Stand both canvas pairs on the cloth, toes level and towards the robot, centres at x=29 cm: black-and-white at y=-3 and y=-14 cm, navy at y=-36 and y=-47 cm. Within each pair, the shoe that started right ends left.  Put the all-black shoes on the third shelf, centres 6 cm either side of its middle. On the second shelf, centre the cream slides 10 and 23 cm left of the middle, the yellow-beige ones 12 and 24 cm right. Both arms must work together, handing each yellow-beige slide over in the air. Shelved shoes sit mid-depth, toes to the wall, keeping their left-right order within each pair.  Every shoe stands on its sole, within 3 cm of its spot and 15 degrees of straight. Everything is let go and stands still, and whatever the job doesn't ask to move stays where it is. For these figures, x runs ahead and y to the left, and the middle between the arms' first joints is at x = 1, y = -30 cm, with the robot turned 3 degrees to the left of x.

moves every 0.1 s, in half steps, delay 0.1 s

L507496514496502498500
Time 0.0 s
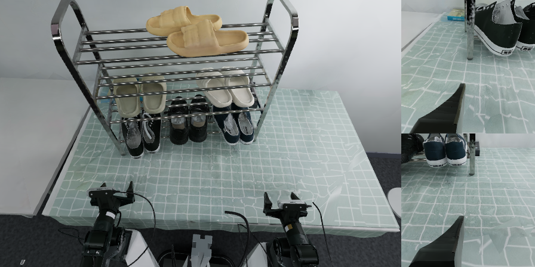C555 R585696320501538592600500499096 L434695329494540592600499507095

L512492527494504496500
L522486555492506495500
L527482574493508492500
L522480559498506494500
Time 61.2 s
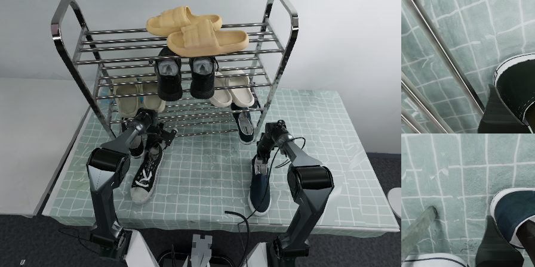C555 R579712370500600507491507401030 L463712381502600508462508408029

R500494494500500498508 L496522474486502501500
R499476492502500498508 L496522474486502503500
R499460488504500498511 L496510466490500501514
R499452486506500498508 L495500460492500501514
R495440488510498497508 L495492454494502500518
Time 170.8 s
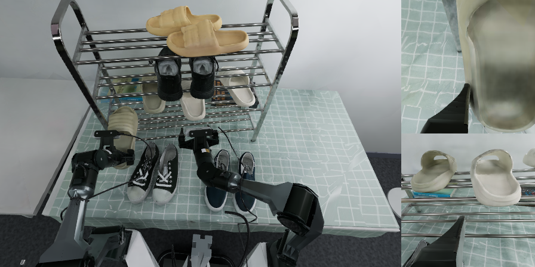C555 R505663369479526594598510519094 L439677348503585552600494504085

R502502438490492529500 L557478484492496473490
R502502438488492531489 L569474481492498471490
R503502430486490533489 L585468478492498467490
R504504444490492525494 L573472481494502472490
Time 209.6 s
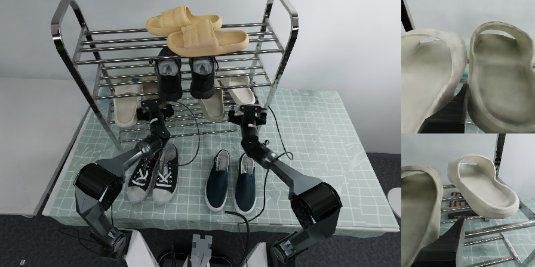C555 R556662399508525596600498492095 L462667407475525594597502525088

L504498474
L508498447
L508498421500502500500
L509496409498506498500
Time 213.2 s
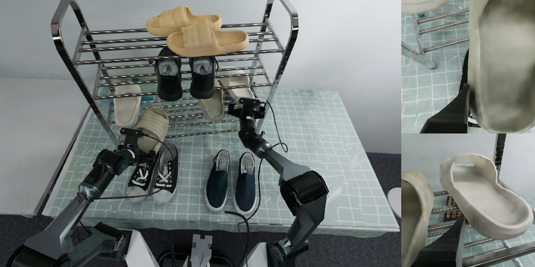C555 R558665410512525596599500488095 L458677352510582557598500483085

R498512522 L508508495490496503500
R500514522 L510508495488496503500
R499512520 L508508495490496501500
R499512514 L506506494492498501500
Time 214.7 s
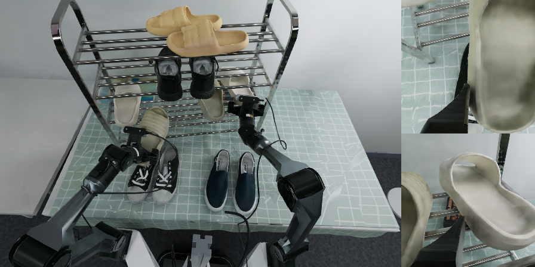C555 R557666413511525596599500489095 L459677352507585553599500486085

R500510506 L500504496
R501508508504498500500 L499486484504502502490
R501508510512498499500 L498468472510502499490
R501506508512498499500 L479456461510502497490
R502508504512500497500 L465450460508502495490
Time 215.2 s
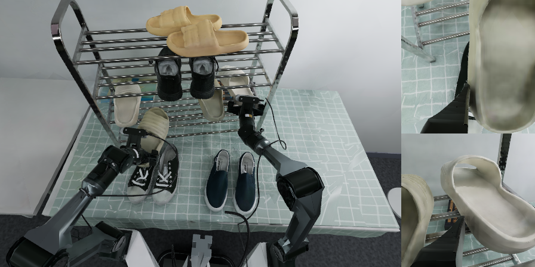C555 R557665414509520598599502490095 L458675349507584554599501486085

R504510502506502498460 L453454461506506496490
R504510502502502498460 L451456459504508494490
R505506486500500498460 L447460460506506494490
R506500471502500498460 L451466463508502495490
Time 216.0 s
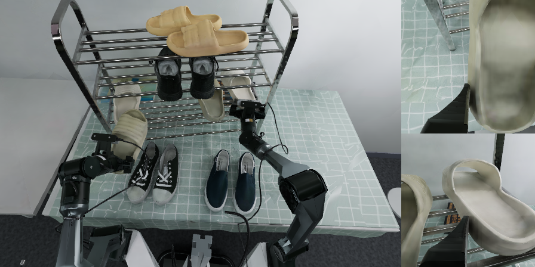C555 R559665409510517598599501490086 L441667338507583555599498490085

R500488472504498500490 L481494485510488501490
R499488480 L489494491508494501490
R499486482 L495494492508496499490
R501484482 L498494494508496501490
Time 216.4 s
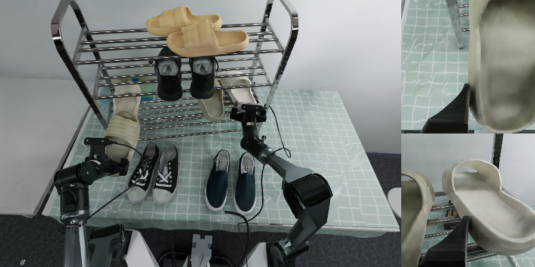C555 R559665406508517598600500491086 L437667336502582557600499497085

R501484480 L498494494508496501490
R500482478506500500490 L496492494510494501490
R503480480508500499490 L494492494510494501490
R503480486508502501490 L496492498510494501490
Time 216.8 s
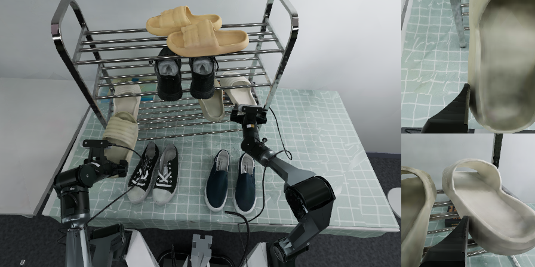C555 R559665403508517598600500492086 L437668335501581558600500499085

R501480492506502502490 L498492502508496501490
R502480496506502502490 L498490504508498499490
R502482496 L500490504508500501490
R502482498 L502490504508500501490
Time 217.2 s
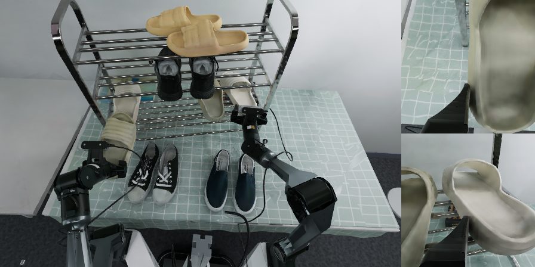C555 R559664402508516598600500492086 L436668334499581558600500502085

R502482498 L504490504508500499490
R502482496 L502490504508500501490
R502482496 L502490504508500501490
R502482498 L502490504508500501490
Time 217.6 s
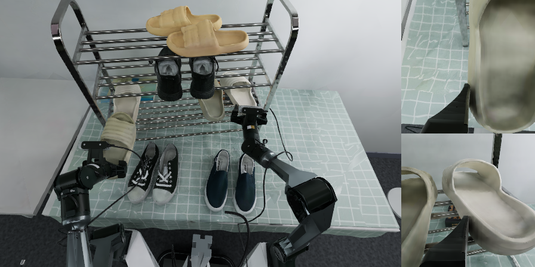C555 R559664402507516598600500492086 L436668334499581558600500501085

R502482498 L500488506510500499490
R502482496 L500488506510500499490
R502482498 L502490506508502501490
R502482498 L504490504508502501490
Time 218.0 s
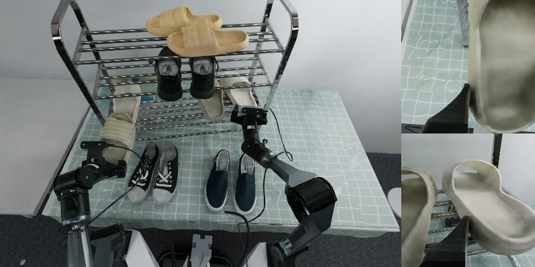C555 R559664402507516598600500492086 L436668334499581558600500502085

R502482496 L504490504508502501490
R504482498 L502490504508500501490
R502482498 L502490504508500501490
R504482498 L502490504508500501490
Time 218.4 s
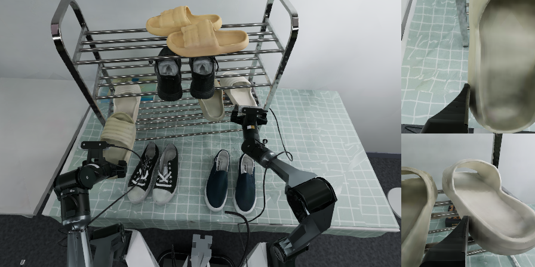C555 R559664402507516598600500492086 L436668334499581558600500501085

R504482498 L502490504508500501490
R502482498 L502490504508500501490
R502482496 L502490504508500501490
R504482498 L502490506510500501490
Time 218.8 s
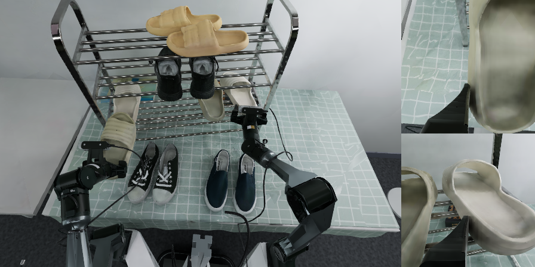C555 R559664402507516598600500492086 L436668334499582558600500501085

R502482498 L500488506510500501490
R502482498 L500488506510500499490
R504482498 L500488506508500501490
R502482498 L502488504508502501490
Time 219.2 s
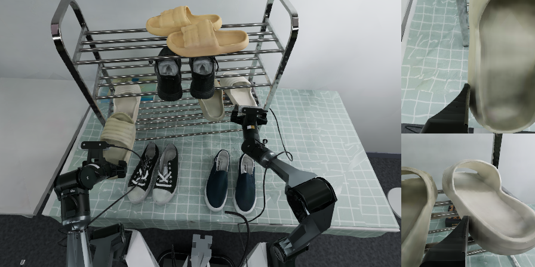C555 R559664402507516598600500492086 L436668334499581558600500502085

R502482498 L504488504508502501490
R502482498 L502488504508502501490
R502482498 L504490504508502499490
R506474470 L504490504508502499490
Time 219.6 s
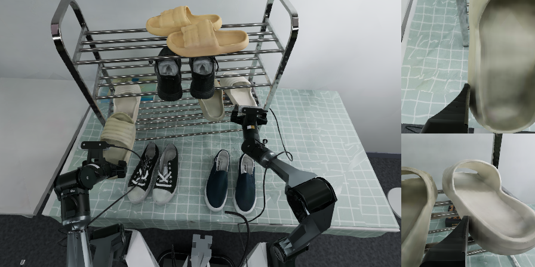C555 R559664402508516598600500492086 L436668334499581558600500501085

R510468443 L504490504508502499490
R512470423502504504490 L504490504508500499490
R514474417 L504490504508500499490
R512480421 L504490504508500499490
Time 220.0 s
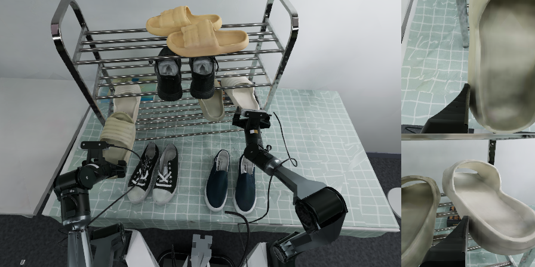C555 R559659391508514599600502492086 L436668334499581559600500501085

R512482421500500502490 L504490504508502501490
R512484419500498500490 L504490504508502501490
R510486415500496500490 L504490504508500501490
R506490413500492500490 L502490504508500501490
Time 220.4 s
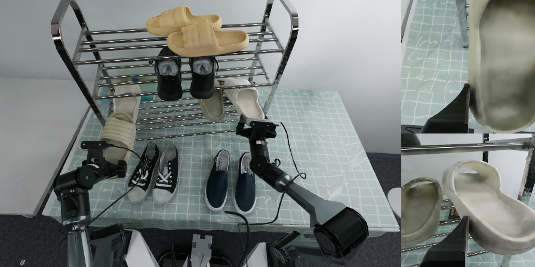C555 R561655378506513599600503494086 L436668334500581559600500501085

R500492414500490500490 L502490504508500499490
R496494414500488500490 L500490504508500501490
R498498444500492498490 L502490504508500501490
R479500453500484498490 L502490504508500499490
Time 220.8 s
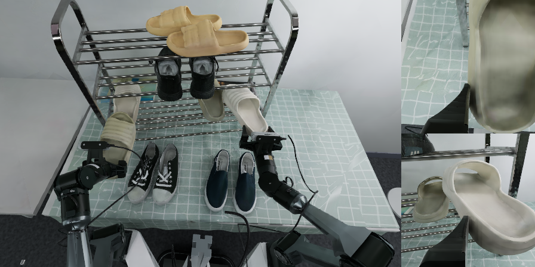C555 R560652364499512599600504500086 L436668334499581558600500501085

R454502451498474498490 L502490504508500501490
R446502452498472498490 L502490504508502501490
R431506463496472498490 L502490504508500499490
R418510472496474498490 L502490504508500501490
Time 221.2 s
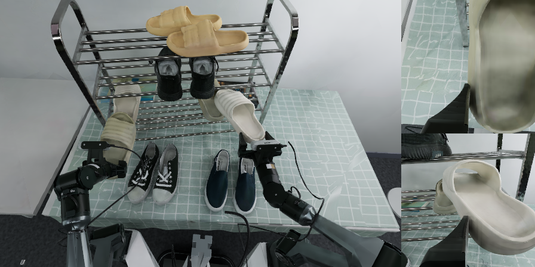C555 R554651357487511599599504512086 L436668334499581558600500501085

R408510477496474498490 L504490504508502499490
R437508488498484498490 L504490504508502501490
R438504498500492498490 L502490504508502501490
R428502503 L504490504508502499490
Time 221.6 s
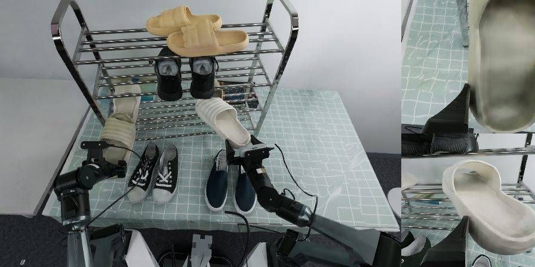C555 R542652353476513596597503524086 L436668334499581558600500501085

R414500504500496500490 L502490504508502501490
R438502504 L504490504508502501490
R438504506 L504490504508500499490
R428504507 L504490504508500499490
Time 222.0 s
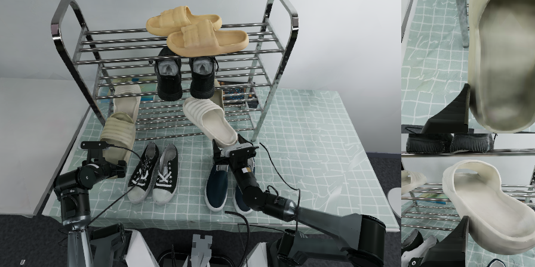C555 R530652354474512596597502526086 L436668334499581559600500501085

R412504508 L504490504508500501490
R438504506 L502490504508500501490
R439508512 L502490504508500501490
R433510521498504500490 L500490504508500501490
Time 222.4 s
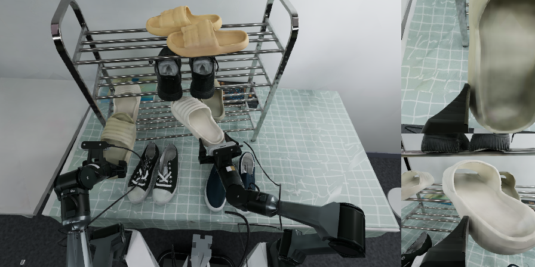C555 R519652355474512596597502526086 L436668334499581558600500501085

R421510524498506500490 L500490504508500501490
R418514530498508500490 L500490504508500501490
R420516536498510498490 L502490504508500501490
R426518537498510498490 L502490504508500501490
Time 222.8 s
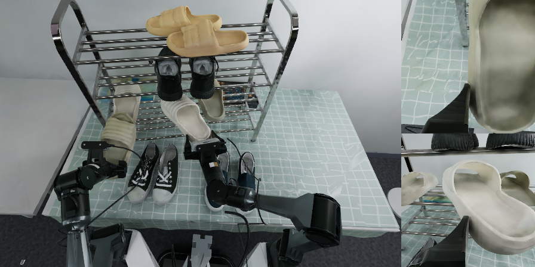C555 R506654360478513597598503522086 L436668334499581559600500501085

R426518537498512498490 L500492504508500499490
R427518539498512498490 L500492504506500500490
R432518537500510496490 L502492504
R437520547498512496490 L504492504
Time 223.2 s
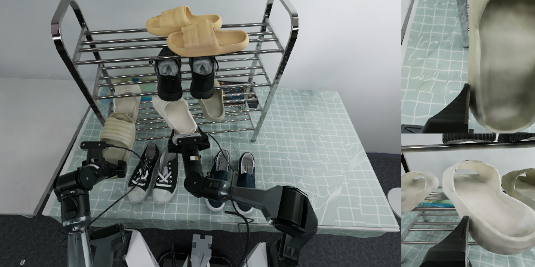C555 R494657367485514598599503515085 L436667334499581559600500502085

R442520554498514496490 L504492504
R459516545498510496490 L502492504506502502490
R469516548498512496490 L502492504506502502490
R476514550498512496490 L502492504
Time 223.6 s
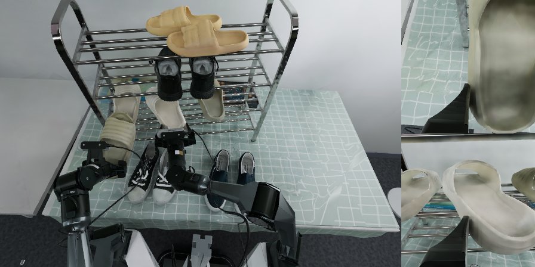C555 R485659373490515598600502509085 L436667334499580559600500502085

R479512546498510496490 L502494504
R483514539498508496490 L502494504
R486514535498506496490 L502494504
R486512531498506498490 L502494502
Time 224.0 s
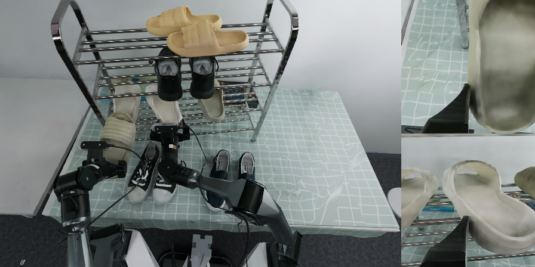C555 R481661380496516599600501504085 L436667335499580560600500501085

R488510527 L502494502
R493508521 L500494502
R495510516498502498490 L500496502
R495514514498504498490 L500496502
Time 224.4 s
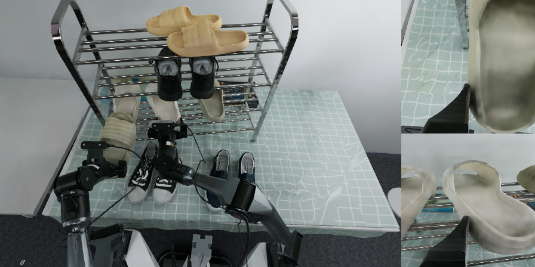C555 R480662383498517599600500502085 L436667334499580560600500501085

R493516515 L502496504
R493518517498502496490 L502496504
R495514514 L500496502
R497512512 L500496502
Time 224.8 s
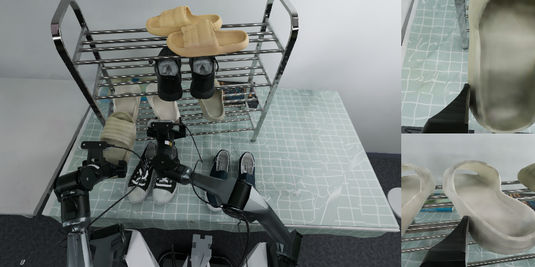C555 R478664384500517598600500500085 L436667335499580560600500501085

R499512508 L500496502
R501512508 L500496502
R499512508 L500496502
R499512508 L500496502
R501512508 L500496502
R498512506 L500496502
R498512506 L502496502
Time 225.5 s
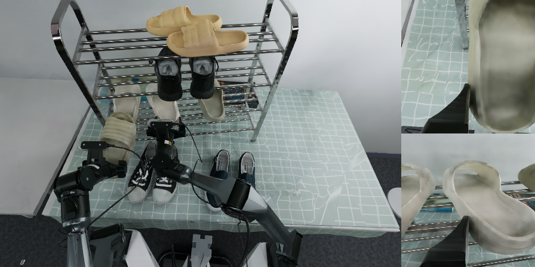C555 R478664384500518598600500500085 L436667335499580560600501501085

R501512508 L502496502
R501512508 L502496502
R498512506 L502496502
R501512508 L502496502
R501512508 L502496502
R500512506 L500496502
R498512506 L500496502
R499512508 L500496502
R500512506 L500496502
R501512508498500498514 L500496502
R498512506498500498511 L500498502
R498512506498500498509 L500498502
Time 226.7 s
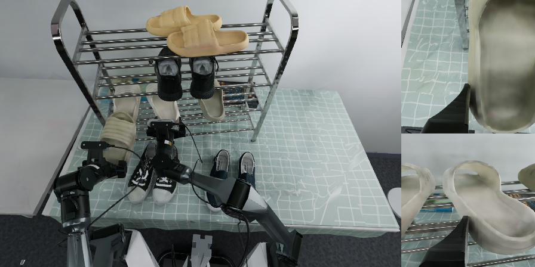C555 R479663384500517598600500499094 L436667334499580560600501501085

R498512506 L500498502
R498516506 L500496504
R498516506 L500496504
R497516510498490496500 L500496504
R495516512500480496500 L500496502
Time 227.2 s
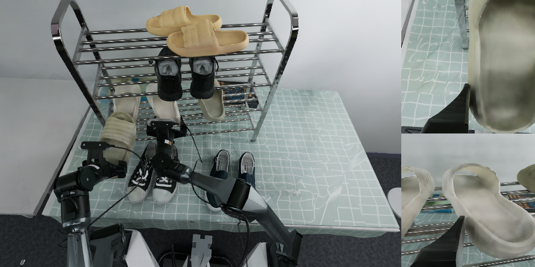C555 R479663384501518598600500499095 L436667334499580560600501501085

R489514513500472498500 L500496502
R481508511500466500500 L502498502
R470508506500476500500 L502498502
R464508501500484500500
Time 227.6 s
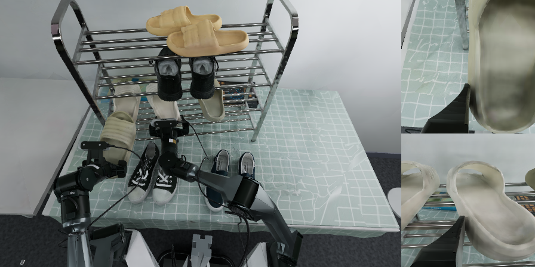C555 R478664386489517598599501512095 L436667335499579561600501501085

R462508497500492498500
R466510496500494496500
R466516494498494496500
R469518492496496496500
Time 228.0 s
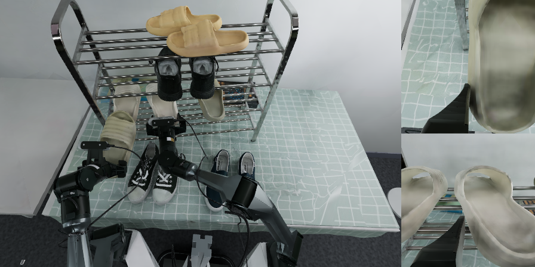C555 R475662386487516598599501513095 L436667335499579561600501501085

R471520494
R469520492
R471520494
R475522494
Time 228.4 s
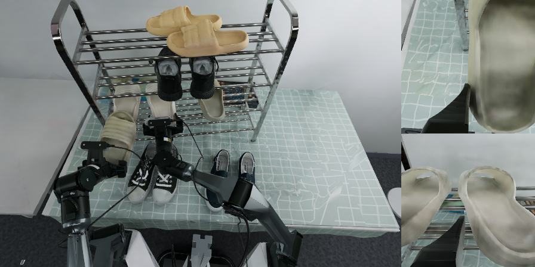C555 R472662386487516598599501513095 L436667335499579561600501501085

R482522495
R486522495
R486522497
R486522497
R486522495
R486522495
R486522497
R486522497
R486522495
R486522495
R486522497
R486522497
R488522473498492496500
R492522448498486498500
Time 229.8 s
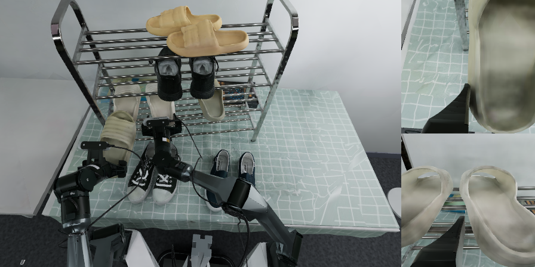C555 R472663385487516598599500513095 L436667335499579561600501501085

R495522424498480498500
R496512412498478500500
R494504422498478502500
R498502422495480510500
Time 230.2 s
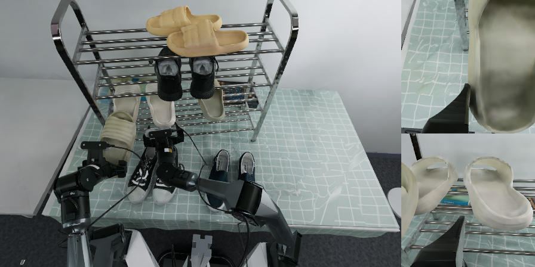C555 R474664372480517596598500520095 L436667335499579561600501501085

R504504419491480519500
R508506417487482521500
R510506415486482525495
R514506415482482529495
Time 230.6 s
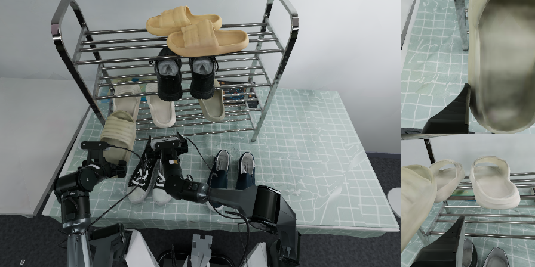C555 R477662360472519594596513526093 L436667335499579561600501501085

R509508429484484525500
R511508429484484527488 L516496499499502492490
R514508423482484527489 L532494498501504484490
R511510431484486523494 L534494496501504482490
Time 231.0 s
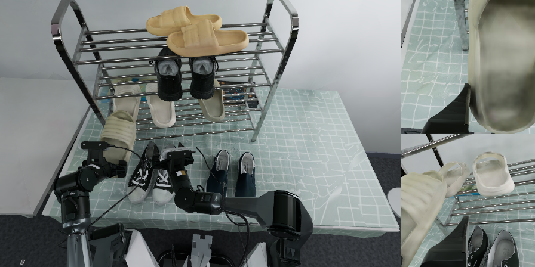C555 R481661348463520591590531530081 L437666335501579562600498500085

R513510429484484525488 L550492494500506476490
R516510423484484527488 L564492493498508468490
R513510433486486523494 L558492494498508472490
R515508433484486525491 L562492498496508468490
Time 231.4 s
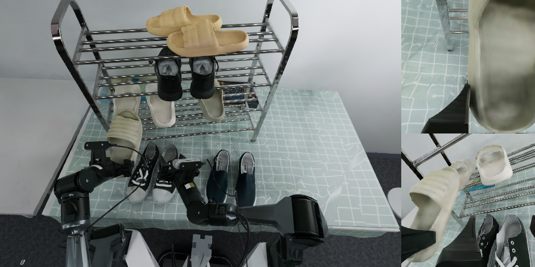C555 R485660336454521586581549531069 L445665335514577562599484498085

R523506428484486527491 L566494501493510464490
R520506438487490521495 L556494500494508470490
R521506436486490523500 L558492502488506469490
R525506430486488525500 L563492508481504463490
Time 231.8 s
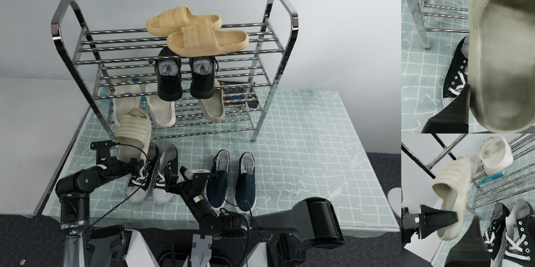C555 R489659326446520582571563531061 L454663335528574561595469494085

R520508446487490519500 L549492507484502471490
R515508457491492517500 L549484507480496471490
R513506461493492513500 L555474508476492472490
R510508469495492508500 L557470508474484472490
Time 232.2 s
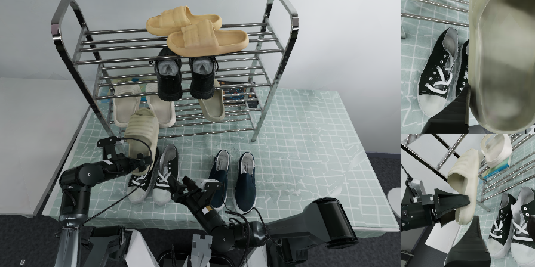C555 R492659318440518578561574529061 L463661336541574554588452499085

R505510484 L551472508474478478490
R499510492 L541480509479472483490
R498512494 L533486508483470487490
R498512494 L528496504487470489490
